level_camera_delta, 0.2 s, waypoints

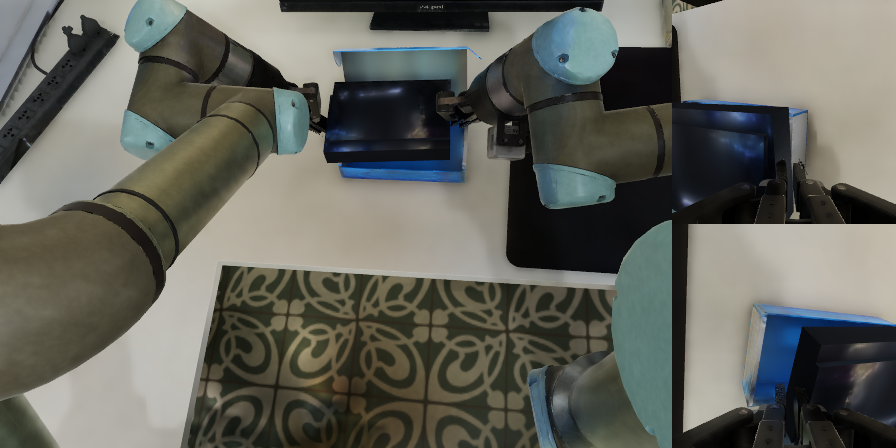R 61 788 503, -34 88 33, -94 -34 -6, 9. L -157 799 522, 50 86 3, -86 50 10, 8. Camera 902, -15 91 39, 99 16 0

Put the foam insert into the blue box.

R514502498500500500501 L516502500500500499501
